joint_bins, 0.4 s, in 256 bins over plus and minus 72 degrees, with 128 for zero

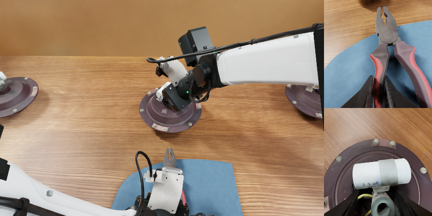R joints 25 115 77 -17 -13 -20, 440 -7 87, 42 43 -80, 74 -67 3, 39. L joints -76 100 36 -11 -48 -60, 187 13 30, 76 1 -66, -10 -99 -13, 15. Camera 1 -1 531, 67 3 -74, 3 -100 -1

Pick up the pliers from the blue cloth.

128 128 128 128 128 128 75 134 119 120 138 136 154 0
